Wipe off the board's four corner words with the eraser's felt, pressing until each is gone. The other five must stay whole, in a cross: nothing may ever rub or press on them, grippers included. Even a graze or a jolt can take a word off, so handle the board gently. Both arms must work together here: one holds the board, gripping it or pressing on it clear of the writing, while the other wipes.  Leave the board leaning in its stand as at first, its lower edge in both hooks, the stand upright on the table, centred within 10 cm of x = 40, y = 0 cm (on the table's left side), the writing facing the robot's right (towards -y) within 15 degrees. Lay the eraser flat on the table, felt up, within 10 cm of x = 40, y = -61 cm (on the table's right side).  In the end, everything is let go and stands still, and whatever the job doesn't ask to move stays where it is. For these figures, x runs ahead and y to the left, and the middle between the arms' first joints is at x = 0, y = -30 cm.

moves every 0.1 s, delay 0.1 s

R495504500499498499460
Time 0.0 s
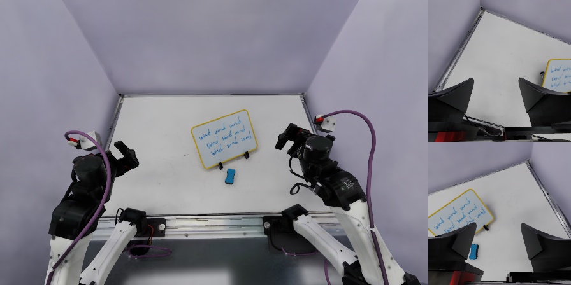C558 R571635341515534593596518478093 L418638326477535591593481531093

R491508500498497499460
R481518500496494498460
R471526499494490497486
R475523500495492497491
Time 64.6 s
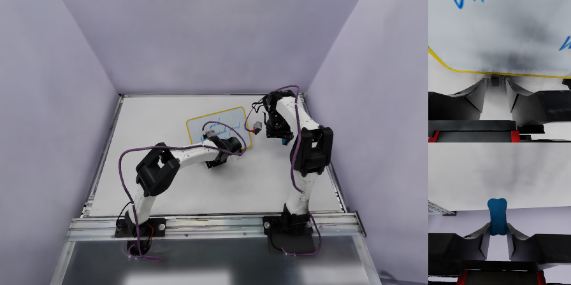C558 R587679370537593495513501599033 L498706352479586547592502538042

L500499500500499500472
L500499500500499500472
L499499500500499501480
hold
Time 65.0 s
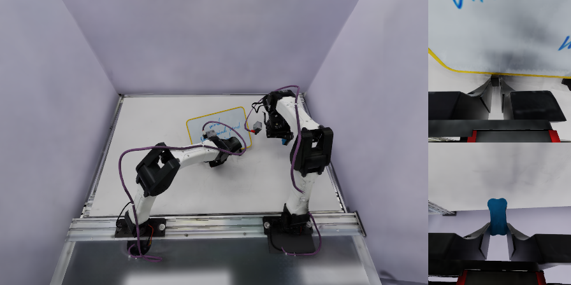C558 R587679370537593495513501599033 L498706352479586547592502538015

hold
L501498501
L501497501
L501497501501500500486
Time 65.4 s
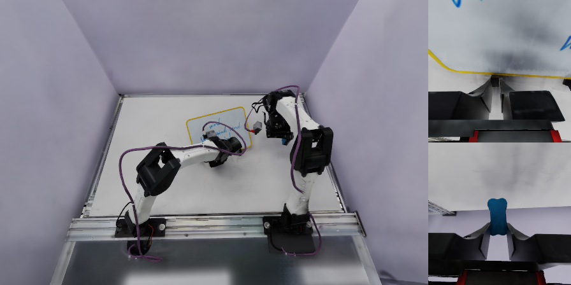C558 R587679370537593495513501599033 L498707352479586547592502538014

L501497501501500500486
L501497502501500499488
L501497502501500499488
L501497502501500499488
L501497502
L501497502
L501497502
L501497501
L501497501
L501497501
L501497501
L501497501
L501497501
L501497501
L501497501
L501497501
L501497501
L500498501
L500496501
L500495501
L500492501502500500490
L501488501
L499483501503499501490
L498478501504498501490
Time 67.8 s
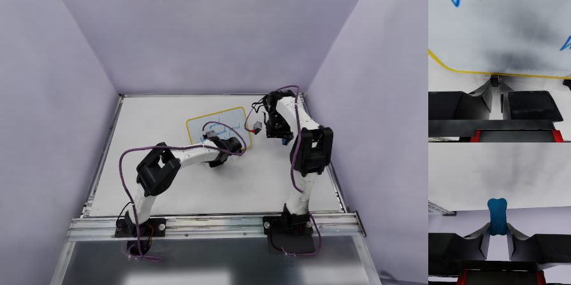C558 R587679370537593495513501599033 L498707352478586547592503538013

L493475501505495501490
L490473501506492500490
L483474502507487500490
L477475504508483499490
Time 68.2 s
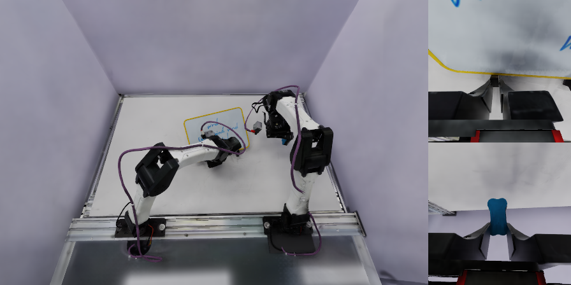C558 R587679370537593495513501599033 L495704349474586544591506541013

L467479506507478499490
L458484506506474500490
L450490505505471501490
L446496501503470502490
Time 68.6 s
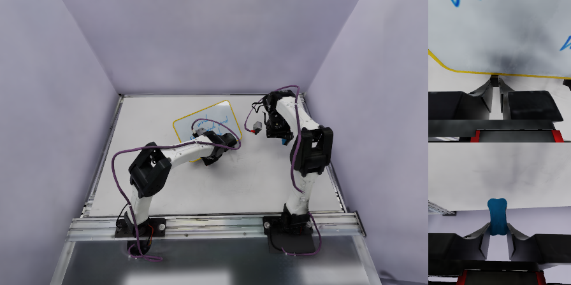C558 R587679370537593495513501599033 L489699351470586541582502557013

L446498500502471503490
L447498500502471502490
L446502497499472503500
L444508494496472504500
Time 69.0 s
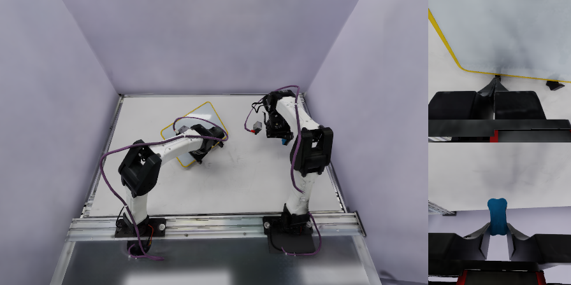C558 R587679370537593495513501599033 L476696354462586535562496578000

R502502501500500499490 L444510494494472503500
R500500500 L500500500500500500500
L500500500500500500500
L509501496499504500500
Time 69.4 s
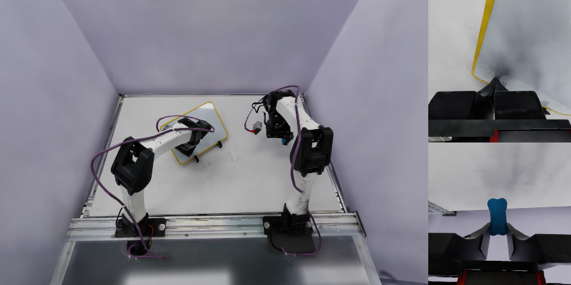C558 R587679370537593495513501599033 L465696358456585527544495590000

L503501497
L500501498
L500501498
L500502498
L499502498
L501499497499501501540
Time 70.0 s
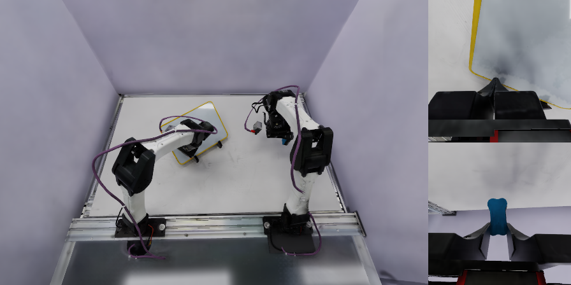C558 R587679370537593495513501599033 L467696357457586529546494588000

L502497496498501501540
L506493493499503503535
L510490489499506504500
L514491484500510508500
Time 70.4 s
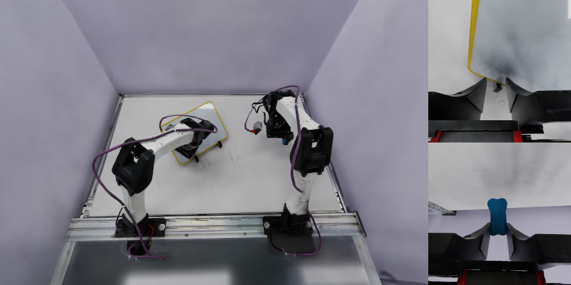C558 R587679370538592495513501599033 L468694358457586529546493588041

L518492481501515511500
L519494481502518513500
L515495484502518514500
L510497488502516514500
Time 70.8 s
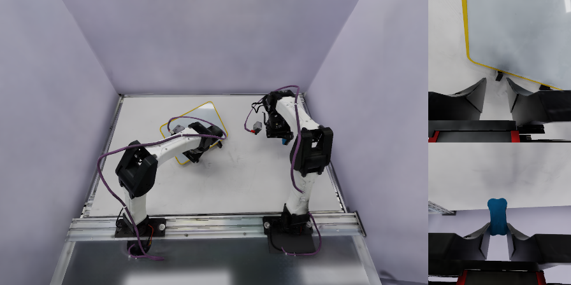C558 R587679370538592495513501599033 L475692353457583536558494581042

L504498492501512511500
L502499493501510511500
L502500494501509510500
L504501493501510510500
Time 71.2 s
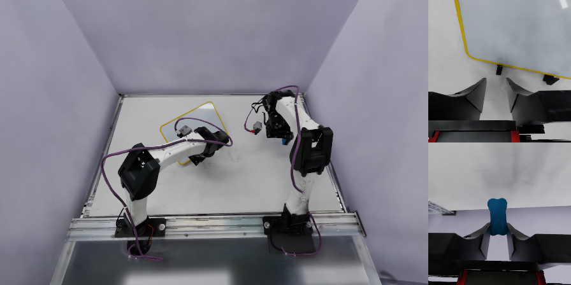C558 R587679370538592495512501599033 L478691351456579543566496575042

L506502492501511510500
L503503493500509509500
L502503494500508509500
L502504495501508509500
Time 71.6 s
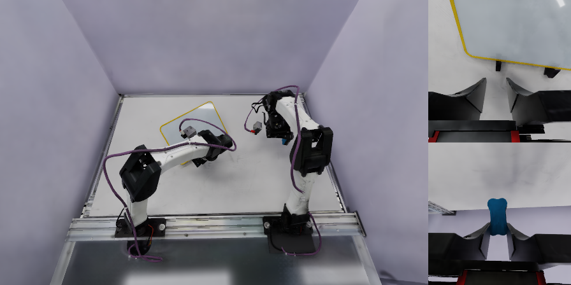C558 R587679370538592495513501599033 L480690350456576548572498570042

L501505496500506508500
L500505496500505507500
L498506497500504507500
L498506497500503506500
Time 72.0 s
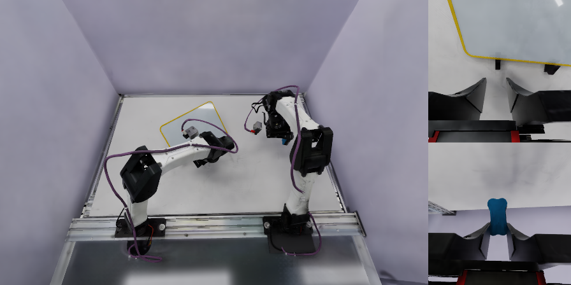C558 R587679370538592495513501599033 L481689349456575550574499567042

L498506497499503506500
L498507497499503506500
L498507497499503505500
L498507497499502505500
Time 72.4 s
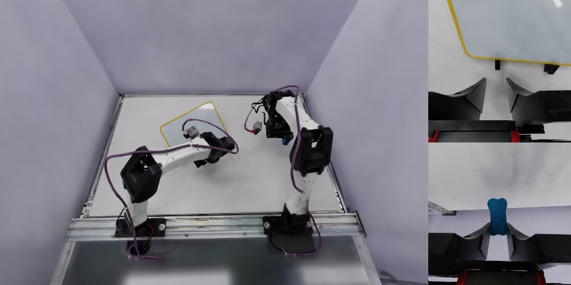C558 R587679370538592495513501599033 L481689349456574551575499566042

L497507498498501504500
L497506498498500503500
L497504498
L497501498
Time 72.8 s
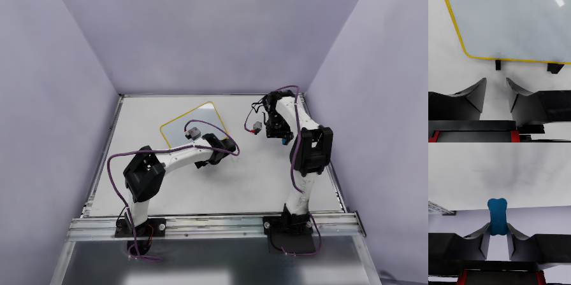C558 R587679370538592495513501599033 L481691349454573551576503565042

L498500499
L498500499
hold
hold
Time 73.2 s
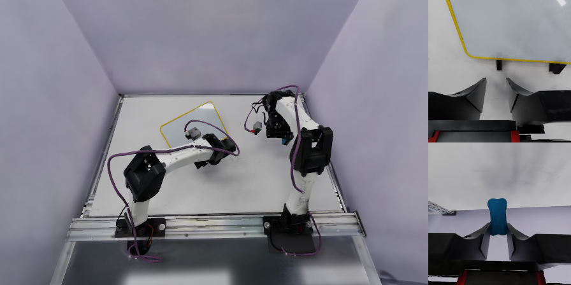C558 R587679370538592495513501599033 L480691349454573551576504564042

hold
L499503501499499498500
L499506501498499496500
L499515504494499492500
L501522506491500488500
L502525510489499484500
L505523511490499483500
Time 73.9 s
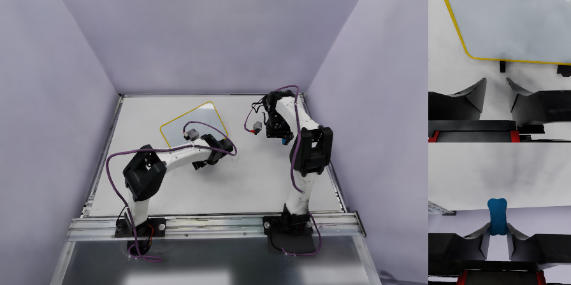C558 R587679370538592495513501599033 L478696349454576546576507565042

L510515508493500484500
L512512507496501487500
L511510507498502489500
L509509508498501491500
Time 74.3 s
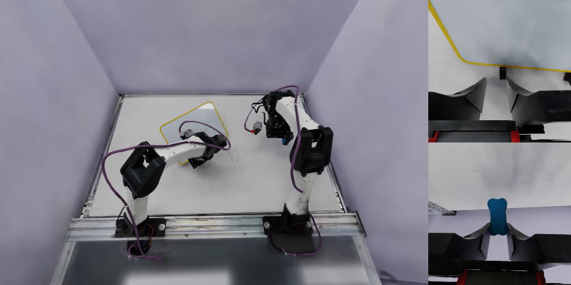C558 R587679370538592495513501599033 L477701350459582540576506565042

L506508509499500492500
L505508509499500493500
L505509508499500493500
L505509506499500494500
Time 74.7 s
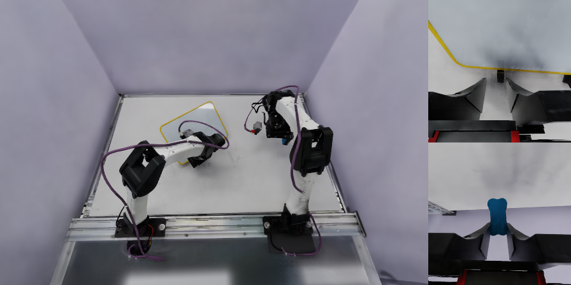C558 R587679370538592495513501599033 L476703352461583540576504565042

L505508505499500494500
L505508505499500494500
L505507504499500495500
L506506504499499495500
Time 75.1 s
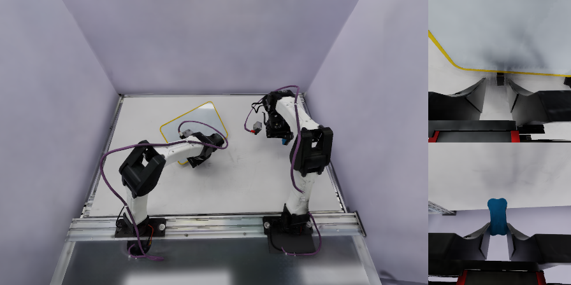C558 R587679370538592495513501599033 L476704353462583540577504564042

L507505504499499495500
L507505503499499495500
L506504503499499495500
L507504504499499495500
L506504503499500495500
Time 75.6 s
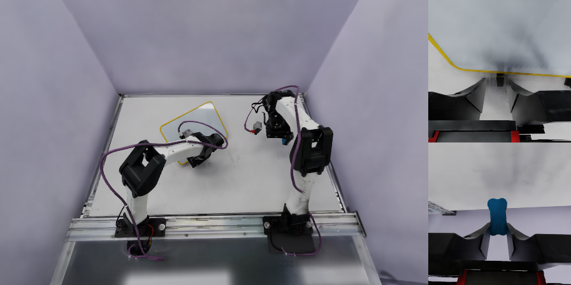C558 R587679370538592495513501599033 L476705353463584540577503564042

L505503503500500496500
L504501502
hold
hold
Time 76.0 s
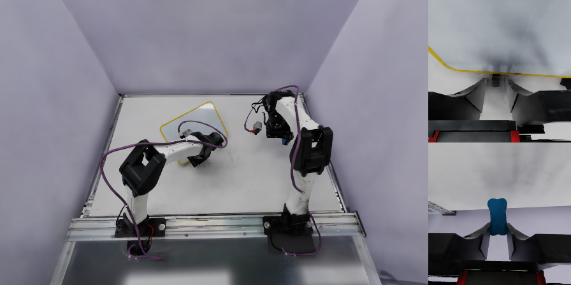C558 R587679370538592495513501599033 L478706354466585540576500565042

L498499499
L498499498
L498499499
L499498500
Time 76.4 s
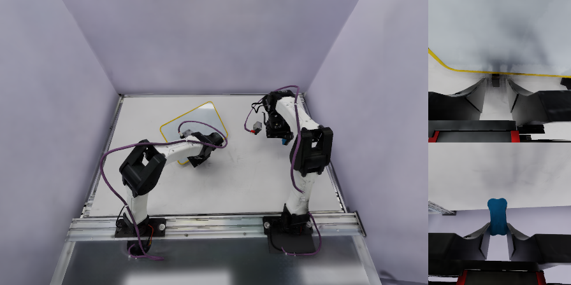C558 R587679370538592495513501599033 L478706354466585539576501564042

L499498500
L499497500
L499498500
L499498500
L500497500500500500472
L500497501500500500472
L500497501500500500480
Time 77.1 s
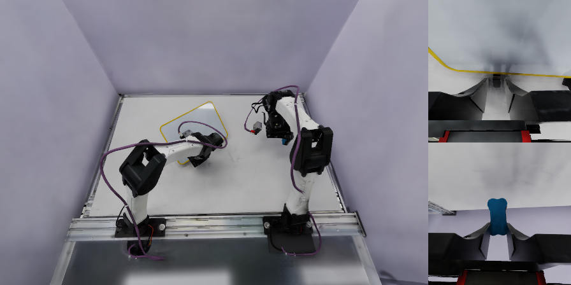C558 R587679370538592495513501599033 L477706353466585539576501564025

L500497501
L500497501
L500497500
L500497501
L500497500500500500486
L500497500500500500486
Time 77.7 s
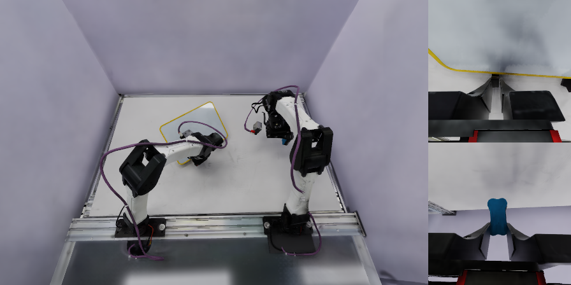C558 R587679370538592495513501599033 L477706353466585539577501564014

L501497501501499500488
L503497503502499499488
L502497503502499499488
L502498503
L502498503
L502498503
L502498503
L502498503
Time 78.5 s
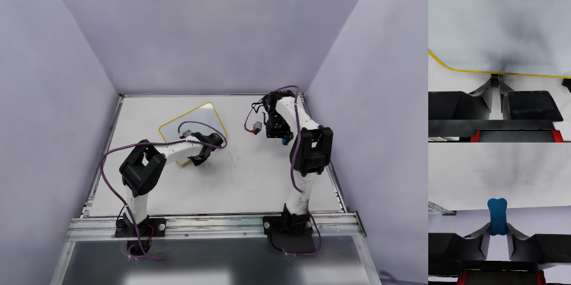C558 R587679370538592495513501599033 L477706353465586538577503564013

L502498503
L503498503
L503498503
L502498503
L502498503
L502498503
L502498503
L502498503
L501499502
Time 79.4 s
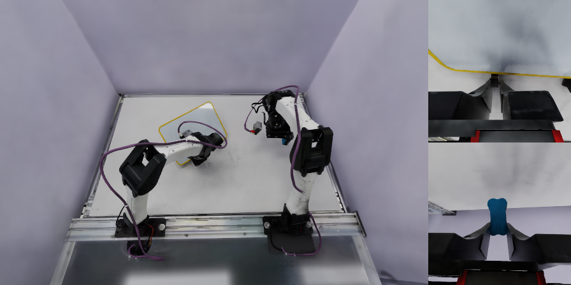C558 R587679370538592495513501599033 L477706353465586538576502564013

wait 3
L500498500
L500497501
L500494501
L500490501502500501490
L498486500502499502490
L496483500503499502490
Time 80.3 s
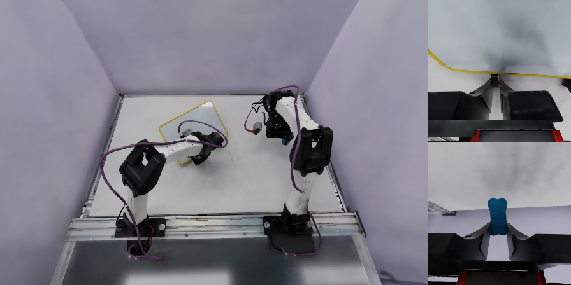C558 R587679370538592495513501599033 L478705354466585539576501565013

L490481499502496503490
L485480499503493504490
L479482499502488504490
L473485499501485504490
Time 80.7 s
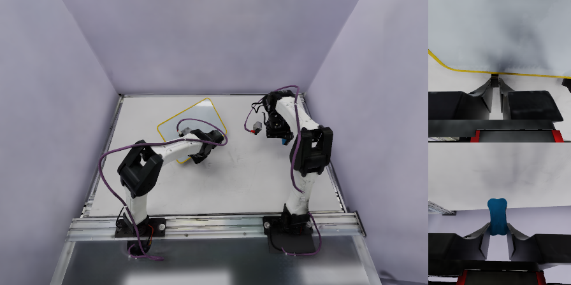C558 R587679370538592495513501599033 L477701354465585539574500567013

L464490499500480503490
L457493500499477502490
L453495500499474502490
L453496499498473501490
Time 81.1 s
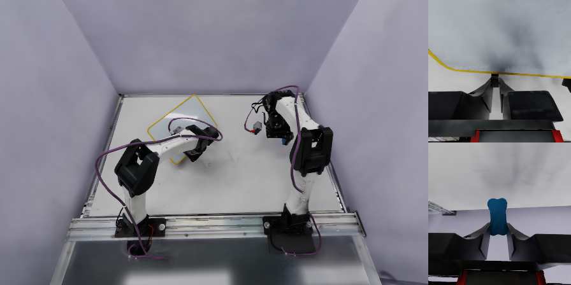C558 R587679370538592495513501599033 L470699355458585533561499580013

L454498497497473500490
L454500497496473500490
L455500497495473499490
L456500497495473498490
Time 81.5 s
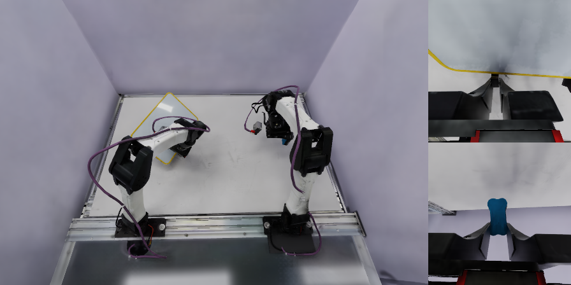C558 R587679370538592495513501599033 L456698358452585521537498593013

R501502501 L460500497495475497490
R503504502500500498490 L463502497494476497490
R506510504499500495490 L469504495493480497490
R509515506499500491490 L475505494493483498490
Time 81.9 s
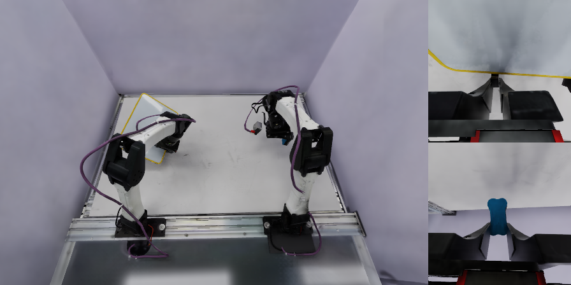C558 R587679370538592494513501599033 L444696362451586510512495599013

R514520510500500487490 L482508491492488499490
R516522513501500484490 L487511488491492499490
R513514513503500487490 L492512486490495500490
R512512514503500487490 L495513485490497500490
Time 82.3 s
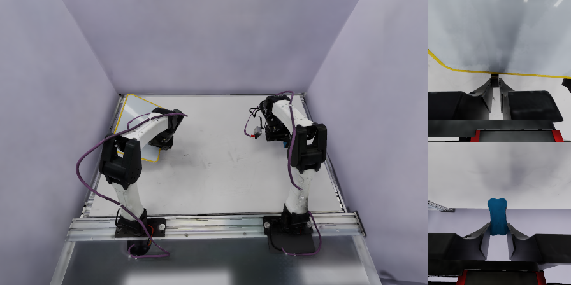C558 R590686371547588490513505599033 L439695364452587506499493600013

R511509513504500487490 L497513485490498500490
R512509512503500487490 L497513486490499500490
R509507510503500490490 L497513486490499501490
R508505508503499491490 L496513486490499501490
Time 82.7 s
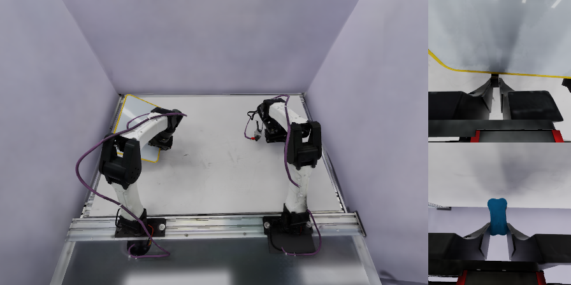C558 R593691373555583489513504599033 L438695364452588505498493600013

R508503508503499492490 L497512487491499501490
R508504508503499491490 L497507490493499500490
R507505508502500491490 L498502494496500500490
R506504507502500492490 L499500497
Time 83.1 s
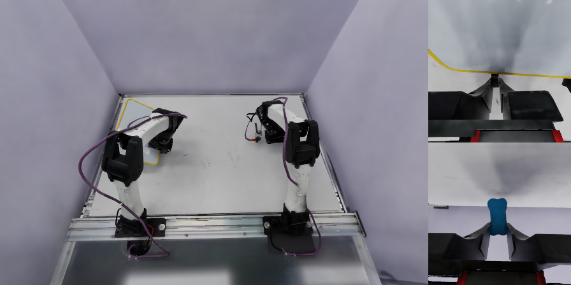C558 R595693374559580490512503599033 L438698361452588498497501600013

R506503506503500493490
R506501507503500493490
R505499507504500494490
R504499506503500495490
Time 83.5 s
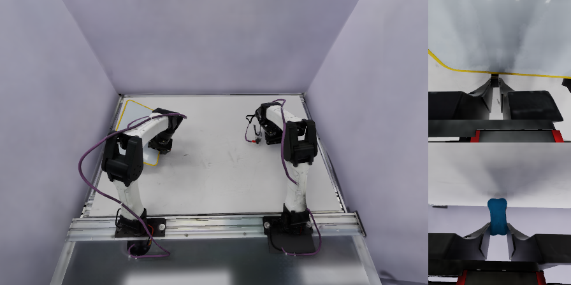C558 R596695375563577489513503599033 L437698360452588497497502600013

R503498505503500496490
R503496505503499497490
R502496505503499497490
R502496504503499497490
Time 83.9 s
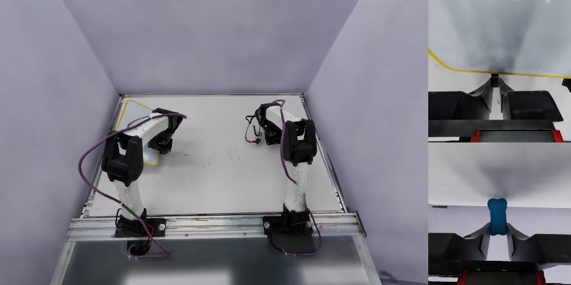C558 R596695375564576489513503599033 L437698360452588497497502600013

R502497503502500497490
R501497502
R501498501
hold
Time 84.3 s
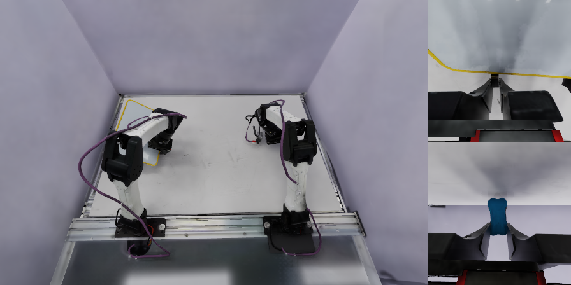C558 R597695376566575491513501599033 L437698360452588497497502600013

hold
L500501501
L501503501
L501507501
L501511501
L501514501500500500490
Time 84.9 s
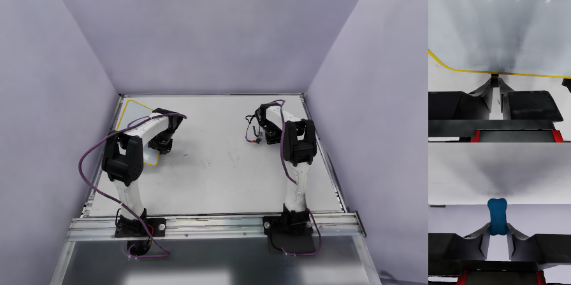C558 R597694376566575491513500599033 L437699360452587497497502600013

L500517500
L500518498498500500490
L499515496
L499515494
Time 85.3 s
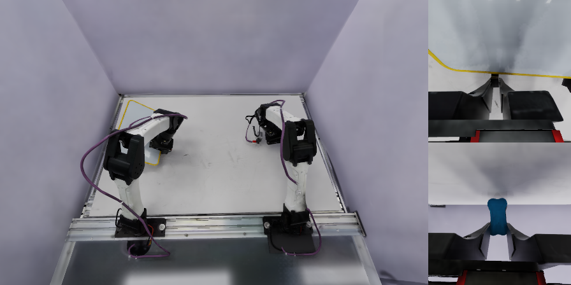C558 R597695376566575491513501599033 L438701362452588497497501600013

L499515494
L498516493
L498516492
L498516492497500500490
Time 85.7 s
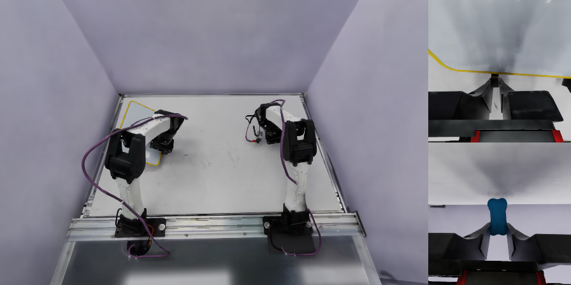C558 R597694376566575491513500599033 L438703362452588497497502600013

L499513493
L499511493
L498509493
L498508493
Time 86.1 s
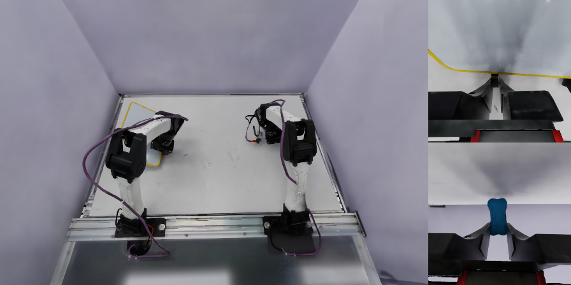C558 R597694376566575491513500599033 L438704362452588497498502600013

L498508492
L498508492
L498507493
L500506495
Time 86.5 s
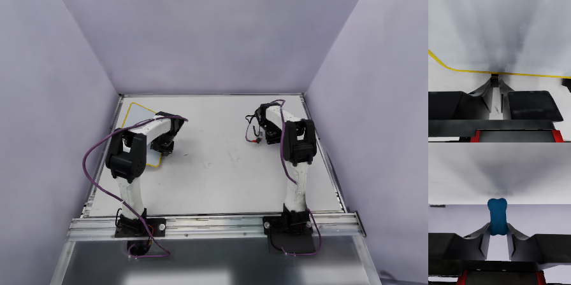C558 R597694376566575491513501599033 L438705362451587496498503600013

L501504496
L501503497
L502502497
L502501497
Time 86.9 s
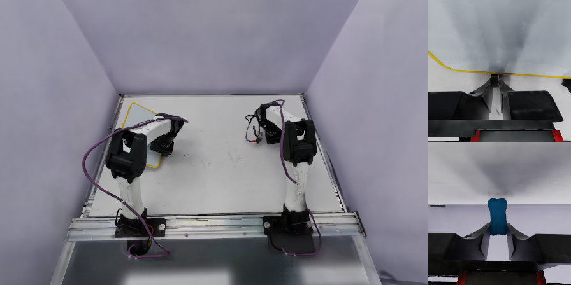C558 R597694376566575491513501599033 L437706361451587497498503600013

L502501497
L502501497
L502501497
L502501498
L501500498
L501500498
L501500498
L501500498
L501500498
L501500498
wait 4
R499500500500500500509 L500500499500500499509
hold
R498501500
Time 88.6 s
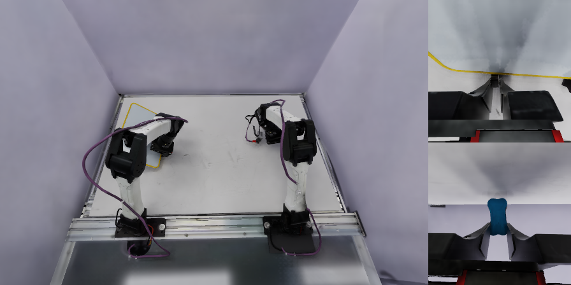C558 R597694376566575491513500599033 L437706361452587496497503600013

R496502500
R491505501 L499499499
R486508501 L499498499
R482510501 L499498500501501501514
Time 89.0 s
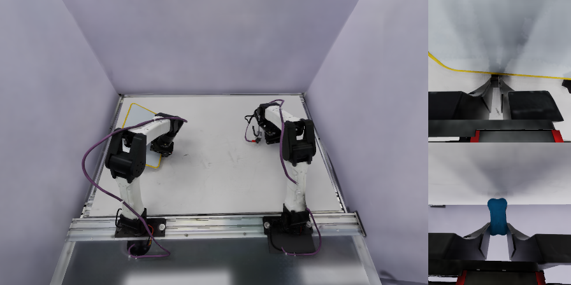C558 R596695376566575491513500599033 L438707361453588495497504600013

R481510500 L498497501
R481508500 L497494502
R481506500 L497491506503501503495
R480507500 L496490507503501503509
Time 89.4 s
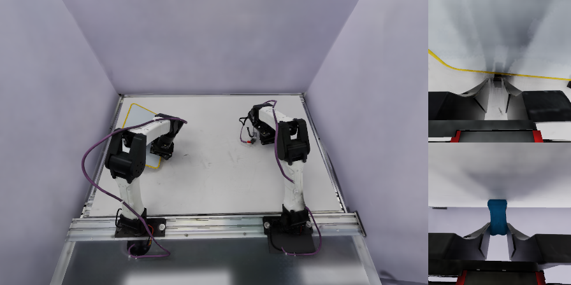C558 R590697377567574492512500599033 L438707359455589493496506600026

R478508499 L496489507503501503510
R477510498 L498488509504502504510
R477511498 L499487512506503504500
R476512498499501503500 L503484513507505505500
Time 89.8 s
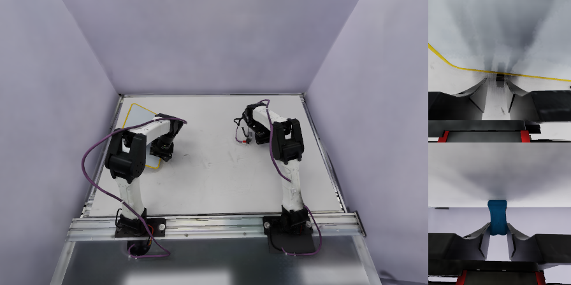C558 R584697379568573493511500599033 L438707357455589491496508600035

R476513498499502504500 L506481514507506507500
R477515498500502506500 L511476515508509508500
R478517498500502508500 L515472516509511509500
R484515497499502507500 L510475517510509509500
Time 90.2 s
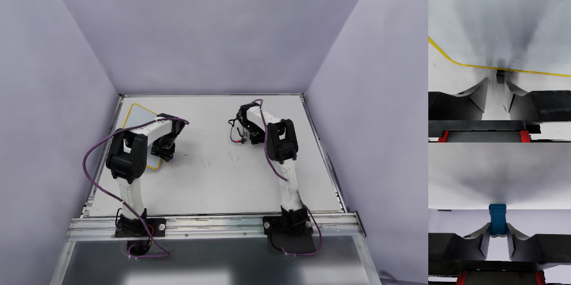C558 R578699379566575493511499599033 L441706357454588491499509600035

R484517498500502511500 L506476518510508509500
R485518499501501514500 L502476519511506509500
R485518500501501514500 L502475521511506509500
R486518500502500516500 L502477521511506508500
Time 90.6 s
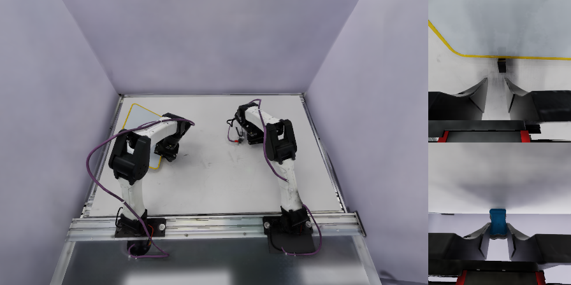C558 R574701379561579492512500599033 L444704356451587494505510599035

R487517501502500517500 L501478521511505507500
R489516500502499517500 L500481520511504507500
R491513502502499516500 L499481520511504507500
R493510502502499515500 L499481521511504506500
